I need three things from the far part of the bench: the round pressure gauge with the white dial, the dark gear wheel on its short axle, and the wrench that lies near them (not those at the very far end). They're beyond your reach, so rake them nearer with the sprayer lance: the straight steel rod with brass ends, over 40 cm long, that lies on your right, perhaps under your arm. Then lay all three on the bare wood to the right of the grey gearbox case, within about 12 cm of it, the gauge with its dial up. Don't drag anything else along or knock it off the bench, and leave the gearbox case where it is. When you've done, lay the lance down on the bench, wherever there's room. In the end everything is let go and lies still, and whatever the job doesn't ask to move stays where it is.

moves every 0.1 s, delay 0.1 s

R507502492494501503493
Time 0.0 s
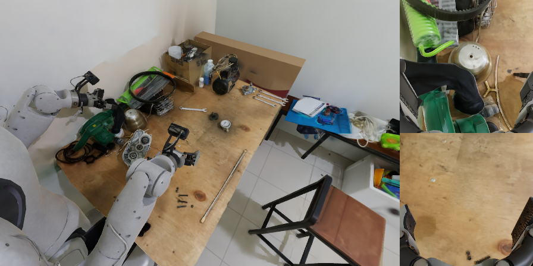C553 R485649338532559574591503458121e428643230 L389643406558556559572499431121e311639309

R515505484488502506493
R523501481487503506487
R523501481487503506491
R523501482487503506487e541491505
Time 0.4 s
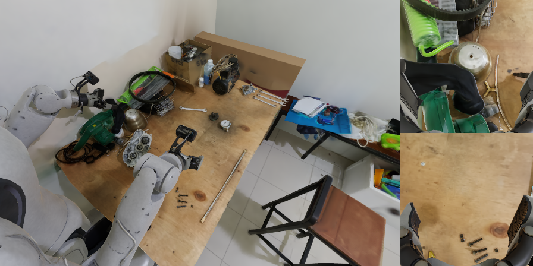C553 R489652332527574562590504456109e436641233 L389643406558556559572499431121e311639309

R522502482487503507491e577470475
R524502479486502505487
R529504473483501502492
R526504476484502504488e565442481
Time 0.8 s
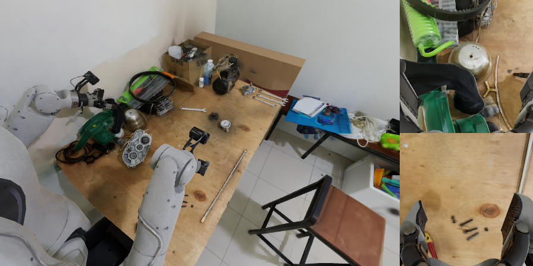C553 R496654325519586547587507452094e460631228 L389643406558556559572499431121e311639309

R527503476484502504491e554442489
R528502476484502504487
R527502477485503505491
R518500487491503503495e521466501
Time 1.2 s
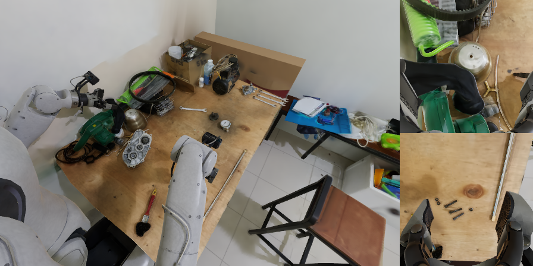C553 R504656316510596526586505449079e480611224 L389643406558556559572499431121e311639309

R517499488492502502491e516472503
R514501486491501503492
R516500486491502503495
R510499493495501501500
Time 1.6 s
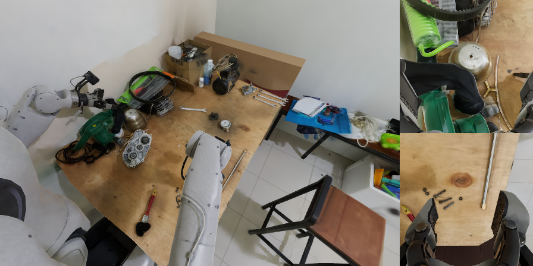C553 R509657311505599513584503446069e487600226 L389643406558556559572499431121e311639309

R509499494496501501492
R507501493496501502492e506485504
R509500493496501501495
R509499494496501501500
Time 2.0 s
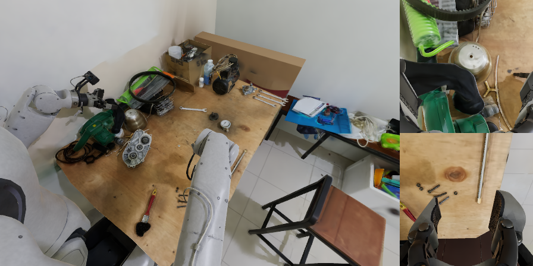C553 R511658308503600507584502445062e489594228 L389643406558556559572499431121e311639309

R506500495496501502500
R505500495496501502500
R506499495496501501500
R505499496
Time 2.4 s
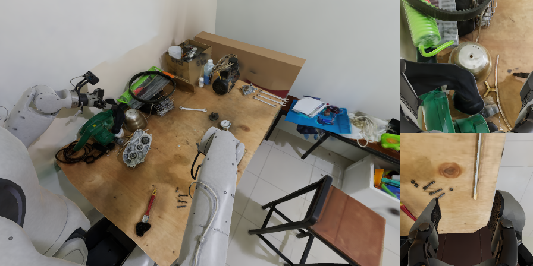C553 R513658306500600501583501444061e491591230 L389643406558556559572499431121e311639309

R503499498
hold
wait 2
R499513493500500500492
R498526487500500500492
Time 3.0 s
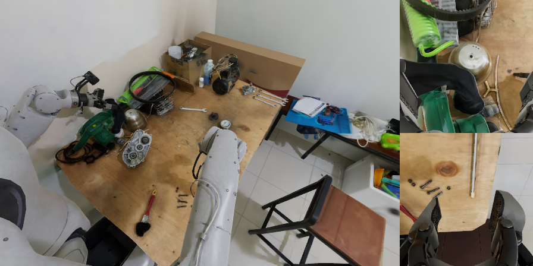C553 R515659305500600501583500444060e491590230 L389643406558556559572499431121e311639309

R496524486499500501495
R496524486499499501490
R496529486500499500491
R496525486499500500495e499497494
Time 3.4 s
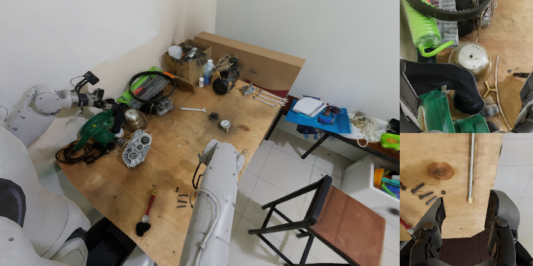C553 R514668301500600501583501444048e490590227 L389643406558556559572499431121e311639309

R495523487499500501491e500497496
R498522490500500500491
R498523490499500500495
R498515493
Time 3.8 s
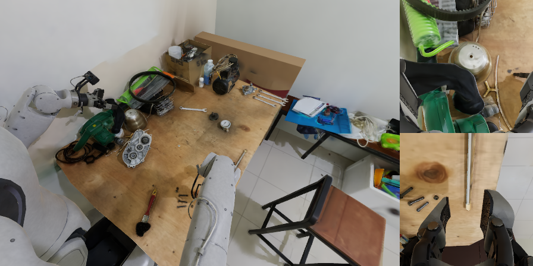C553 R513678296500600501583501444038e490590225 L389643406558556559572499431121e311639309

R498512496
R497513498
R497514497
R497511498
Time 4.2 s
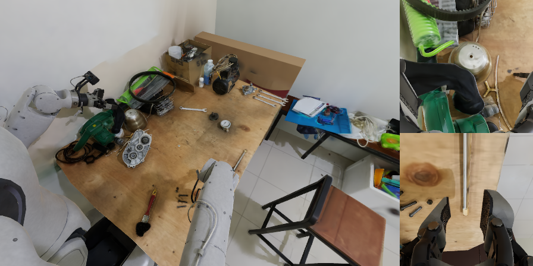C553 R513683294500600500583500444038e489592225 L389643406558556559572499431121e311639309

R497509499
R497508499
R497508499
R498508499
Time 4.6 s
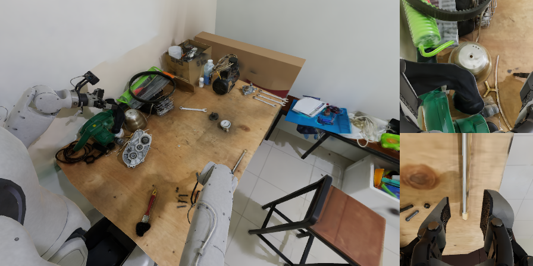C553 R512686294500600500583500444038e489593225 L389643406558556559572499431121e311639309

R498508499
R498505500
R497502501
R498501501
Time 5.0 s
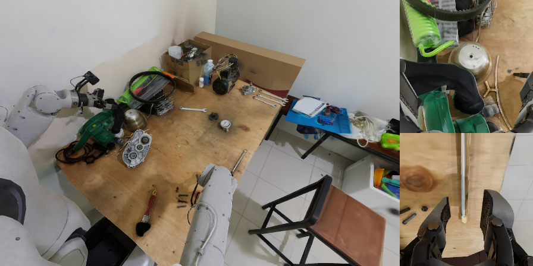C553 R512688293500600500583500444038e489593225 L389643406558556559572499431121e311639309

R498501501
R498501501
R498501501
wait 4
R500509499500501500500
R500519498500502500500
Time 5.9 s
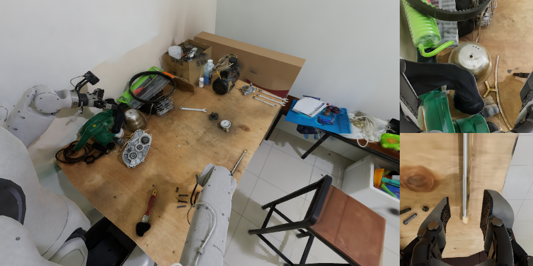C553 R512689293500600500583500444038e489594226 L389643406558556559572499431121e311639309

R500519497
R499513498
R500507500
R500505500
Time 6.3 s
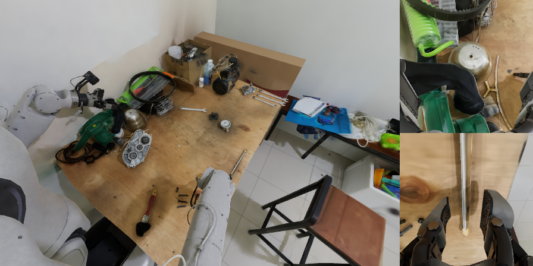C553 R511695293500600500582500443038e489596227 L389643406558556559572499431121e311639309

R501502500500500500463
R501501499500500500463
R501500499500500500477
R501500499500500500492
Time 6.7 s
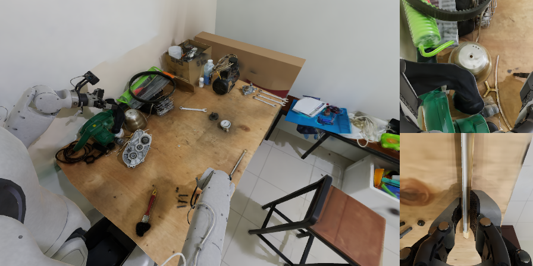C553 R511696293500600500582501443009e488596227 L389643406558556559572499431121e311639309

R501500499500500500492
R501500499500500500492
R501498499
R502495500
R504488501
R505482502
R507476504
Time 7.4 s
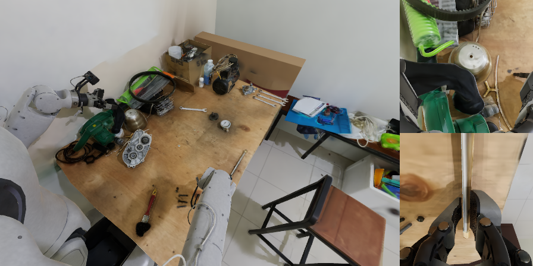C553 R512694292499600499582501443009e489595227 L389643406558556559572499431121e311639309

R508473505
R507482504
R505492503
R501497501
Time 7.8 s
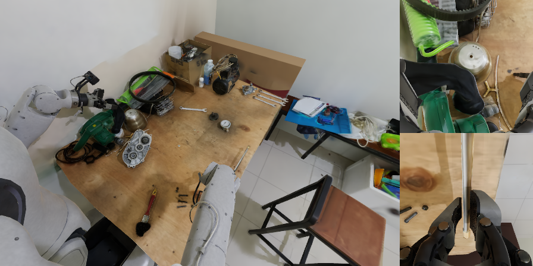C553 R514687293499600500582501443009e489593226 L389643406558556559572499431121e311639309

R501497501
R501498501
R502498502
R501498502
R501499501
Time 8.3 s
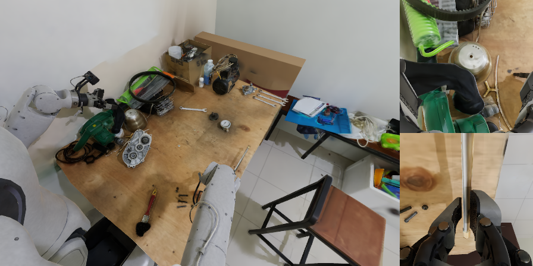C553 R514686293499600500582501443009e489593226 L389643406558556559572499431121e311639309

hold
hold
R509501502500493500492
R517502503500487500492
R520503503500485500492
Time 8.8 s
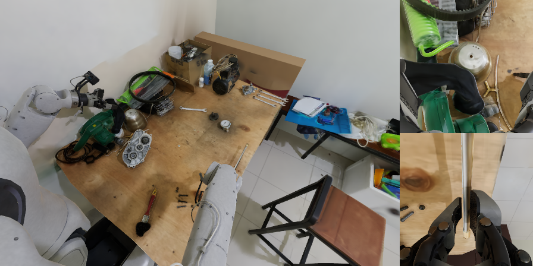C553 R516686294499600500586501449009e489593227 L389643406558556559572499431121e311639309

R520503503500485500492
R520503503500485500492
R520503504499485500492
R520503504499485500492
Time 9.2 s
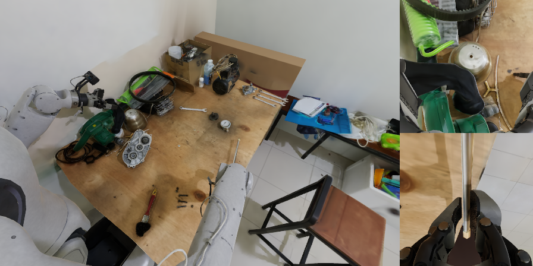C553 R525687295499600500595501470009e490594231 L389643406558556559572499431121e311639309

R519503505500485500492
R520503505500485500492
R520504504500485500492
R520505505500485500492
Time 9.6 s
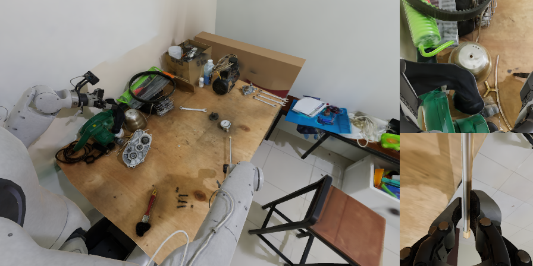C553 R533688296500600500600500493009e490595238 L389643406558556559572499431121e311639309

R520506504500486500492
R518510504500488500492
R517513504500490500492
R512516503500493501492
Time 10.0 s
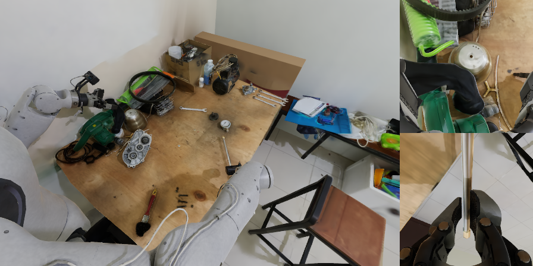C553 R542691298500600500599500514009e489597247 L389643406558556559572499431121e311639309

R508517503500496501492
R503512502
R499505502499500500514
R499501501500500500513
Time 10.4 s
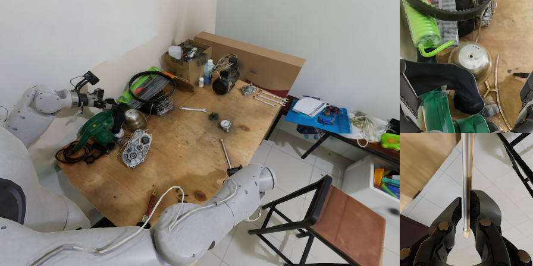C553 R545696298499600500598501519010e487600256 L389643406558556559572499431121e311639309

R499500499500500500510
R499501499
R500501498
hold
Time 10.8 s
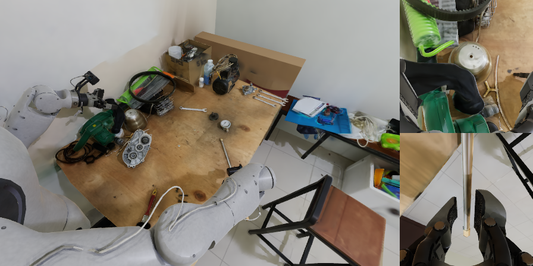C553 R545696299500600500598500519020e487600256 L389643406558556559572499431121e311639309

hold
R499501498505499501500
R500502495510499502500
R504502487510501502500
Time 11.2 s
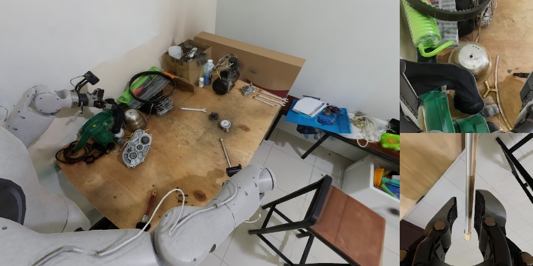C553 R544696300498600506598501520020e488600253 L389643406558556559572499431121e311639309

R504501487510501502500
R502500492506501501500
R503500491506501501500
R502500495509500502500
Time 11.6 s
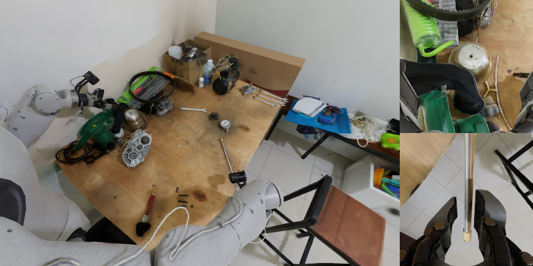C553 R545697296496598518598501520020e489599245 L389643406558556559572499431121e311639309

R503501491506500501500e502495492
R504501491506501501500
R504500491508501501500
R504500491506501501500
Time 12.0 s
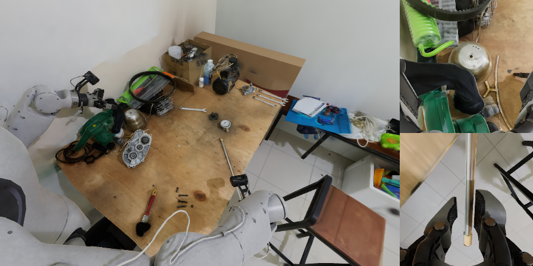C553 R545697295493595530598501520020e489598242 L389643406558556559572499431121e311639309

R503501492501501500480
R502500498500500500480
R501499499500500500491
R501499499500500500492
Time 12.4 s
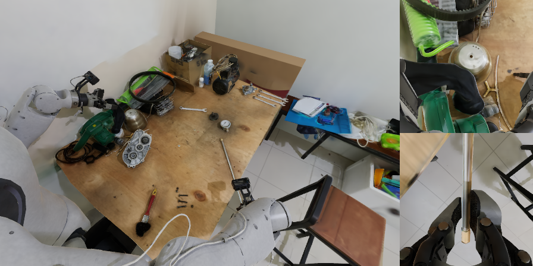C553 R546697293493594533598501520010e489599240 L389643406558556559572499431121e311639309

R501499500500500500492
hold
hold
hold
hold
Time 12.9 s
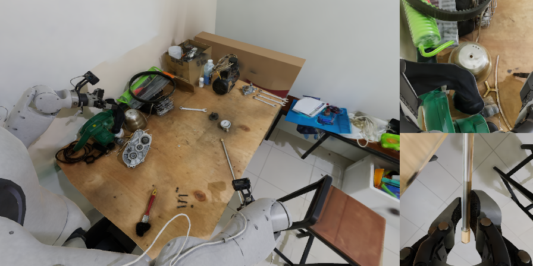C553 R546697293493594533598501520010e489598240 L389643406558556559572499431121e311639309

R500496501
R500492501
R501488501502500499492
R503484502503501499492
R507482508503500496492
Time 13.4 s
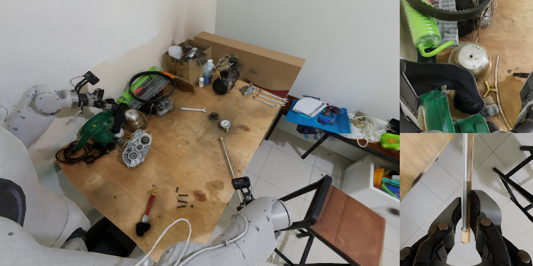C553 R546694293493594533598500520010e490597238 L389643406558556559572499431121e311639309

R512481515503499492492
R516482523502498489492
R519483527501498486492
R514487523502499490492
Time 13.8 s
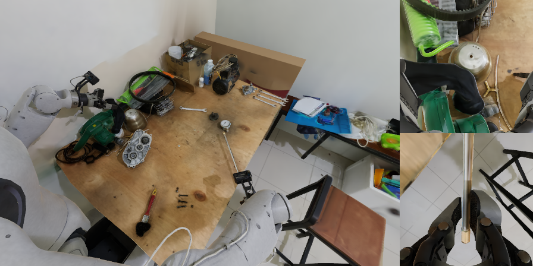C553 R551688299505594535597487521010e491594236 L389643406558556559572499431121e311639309

R511488525502498490492
R518487527501498487492
R512488526501497490492
R513489526501498489492
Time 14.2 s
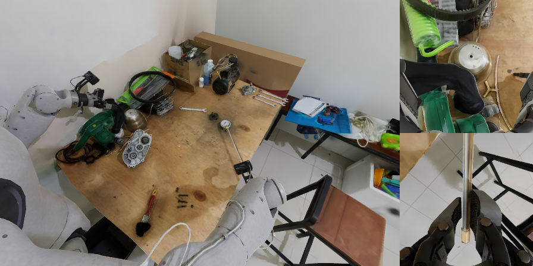C553 R558683309519591537593471524010e491593238 L389643406558556559572499431121e311639309

R518488527500498486492
R512489525501498490492
R512488525501498490492
R518487526500498486492
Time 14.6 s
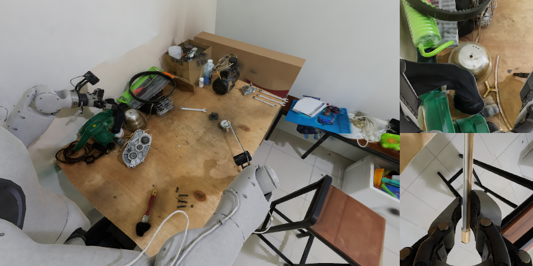C553 R564679318533587538586456526010e491593243 L389643406558556559572499431121e311639309

R514489525501498489492
R513490526501498489492
R518489527500498486492
R510493521500498491492
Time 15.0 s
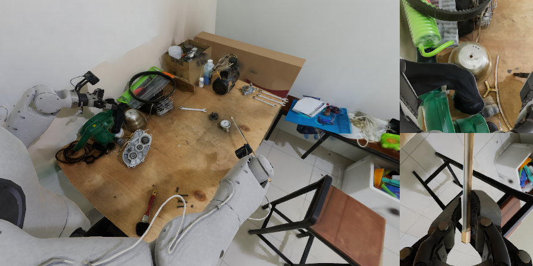C553 R571674328547579539576441528010e490594250 L389643406558556559572499431121e311639309

R505500515500499495492
R508504511499499494492
R504508509498499495492
R500512506498500498492
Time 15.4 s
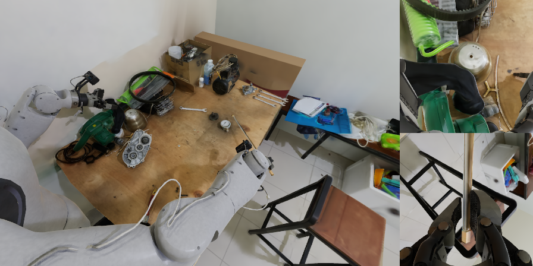C553 R574674334554575539569434530010e488596257 L389643406558556559572499431121e311639309

R499512502497500499492
R500511501497500499492
R497506503498496500492
R495503503499492500492
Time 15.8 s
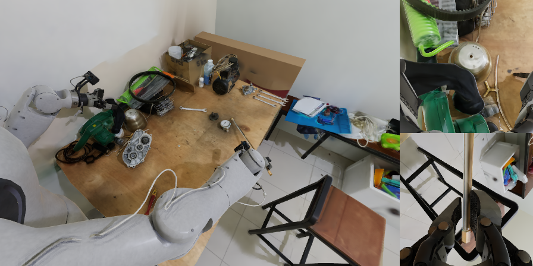C553 R574678335554575537568435534010e486598262 L389643406558556559572499431121e311639309

R497500503500491500492
R500499501500490500492
R499499501500490499492
R497499501500491499492
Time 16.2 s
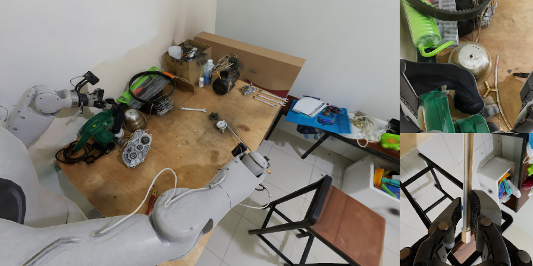C553 R572679337548576544562435543010e486598262 L389643406558556559572499431121e311639309

R495499501500491500492
R495499501500491500492
R495499500500490500492
R495499500500490500492
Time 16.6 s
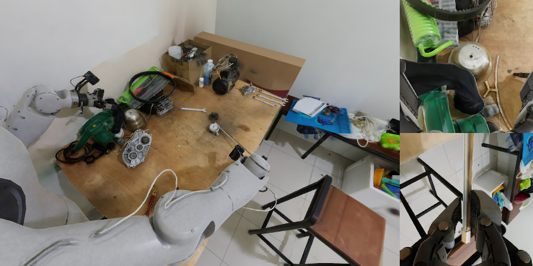C553 R569679338541576551556435552010e487597261 L389643406558556559572499431121e311639309

R496499498500492499492
R495499498500492499492
R493500498500491500492
R493500498500491500492
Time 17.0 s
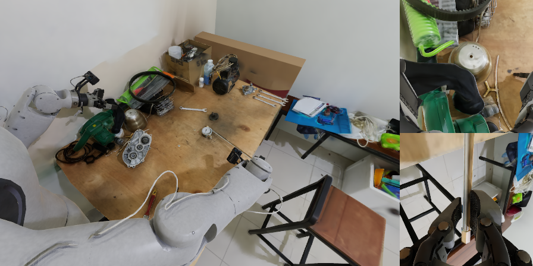C553 R566679338534576556548435559010e488596259 L389643406558556559572499431121e311639309

R494499497500491499492
R495499496500491499492
R493500495500491500492
R493500495500492500492
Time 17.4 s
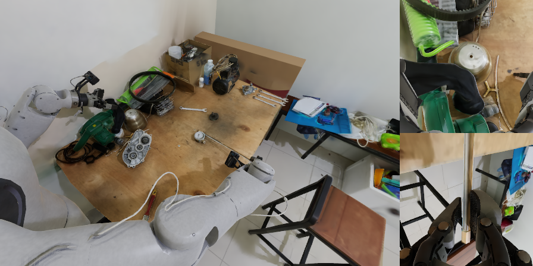C553 R563679338526575560539435565010e489595258 L389643406558556559572499431121e311639309

R494500494500492500492
R493500495500491500492
R494500494500492499492
R494500493500492499492
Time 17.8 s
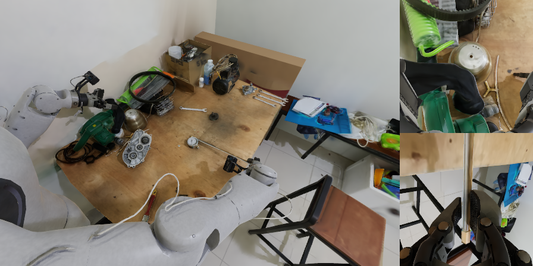C553 R559678337518575564531434569010e489595257 L389643406558556559572499431121e311639309

R492501492499492500492
R493501491499492500492
R493500491500492499492
R494501490500492499492
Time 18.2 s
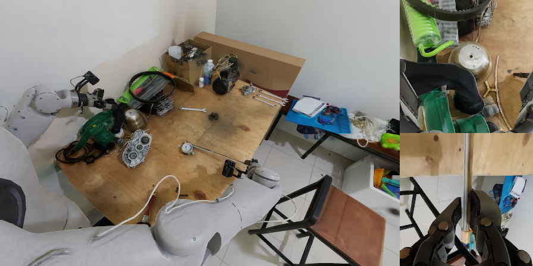C553 R555678335510575565522434572010e490594255 L389643406558556559572499431121e311639309

R493502486499493500492
R494502485499495500492
R495501487499497500492
R496501489
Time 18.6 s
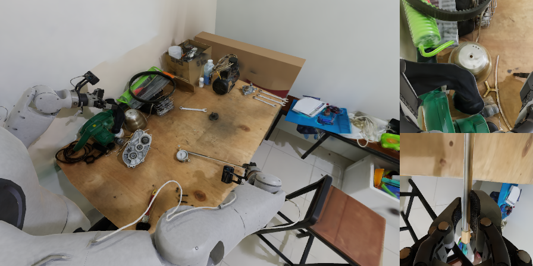C553 R552678331505575566516434574010e490593251 L389643406558556559572499431121e311639309

R497501490
R498501490500499500492
R498501490
R498502491
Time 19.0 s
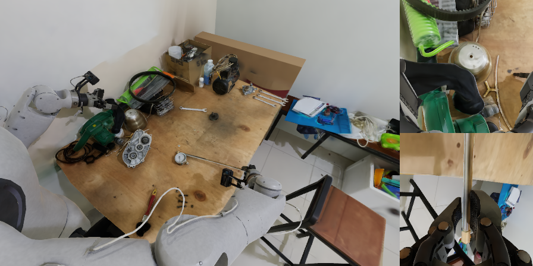C553 R551678328504575566515434574010e491591247 L389643406558556559572499431121e311639309

R498501491
R499501494499502499492
R500501497499505499492
R500501498500506500492
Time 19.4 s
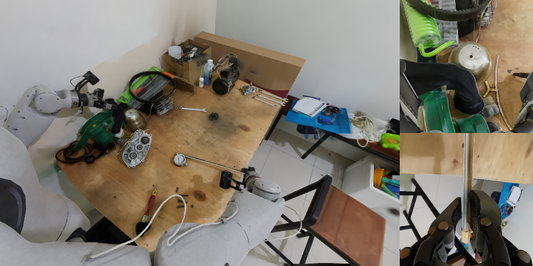C553 R550679326505575566516435574010e492590244 L389643406558556559572499431121e311639309

R500499499501506500492
R500499499500504500492
hold
Re499504496
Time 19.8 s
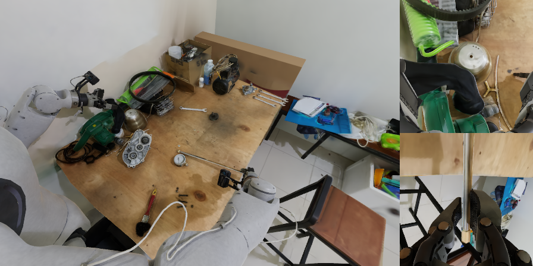C553 R550679325510576565521435573009e492589241 L389643406558556559572499431121e311639309

Re499504497
hold
hold
hold
